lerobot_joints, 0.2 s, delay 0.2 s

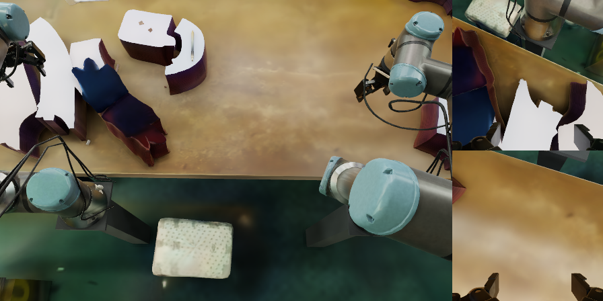R joints 69 -113 132 -109 -90 -38, 333 -454 175, 0 0 -100, -30 95 0, 87. L joints 90 -108 111 -83 -95 -25, 308 579 280, -19 -9 -98, -43 90 0, 88. Camera -220 -11 1075, 37 2 -93, 2 -100 -1
{"right_j1.pos": 69.4, "right_j2.pos": -112.7, "right_j3.pos": 131.9, "right_j4.pos": -109.2, "right_j5.pos": -90.0, "right_j6.pos": -37.8, "right_grip.pos": 100, "left_j1.pos": 89.8, "left_j2.pos": -108.1, "left_j3.pos": 111.4, "left_j4.pos": -82.6, "left_j5.pos": -95.1, "left_j6.pos": -24.7, "left_grip.pos": 100}

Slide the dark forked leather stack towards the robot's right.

{"right_j1.pos": 101.2, "right_j2.pos": -104.9, "right_j3.pos": 127.2, "right_j4.pos": -112.3, "right_j5.pos": -90.2, "right_j6.pos": -14.3, "right_grip.pos": 100, "left_j1.pos": 89.8, "left_j2.pos": -108.1, "left_j3.pos": 111.4, "left_j4.pos": -82.6, "left_j5.pos": -95.1, "left_j6.pos": -24.7, "left_grip.pos": 100}
